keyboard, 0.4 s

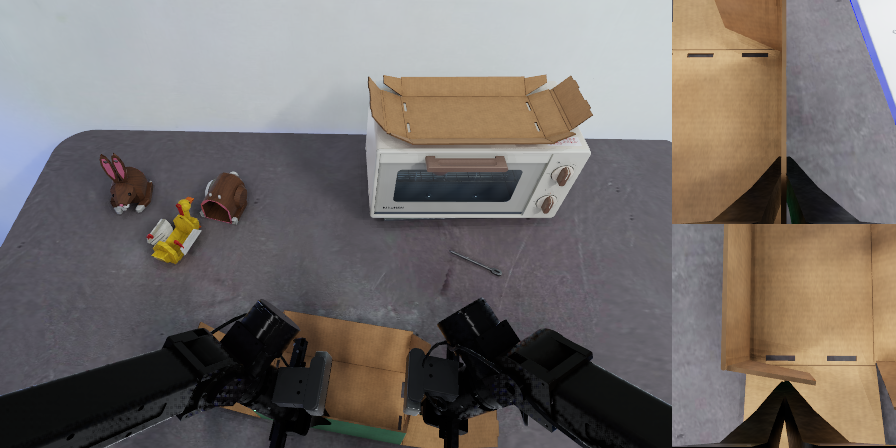R 122 673 196, -41 91 6, 17 1 98, 0. L -14 683 187, 61 79 -10, -18 2 -98, 2. Camera 739, 1 79 62, 100 -1 0

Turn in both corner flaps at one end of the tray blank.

R> d1 L> a1 x2
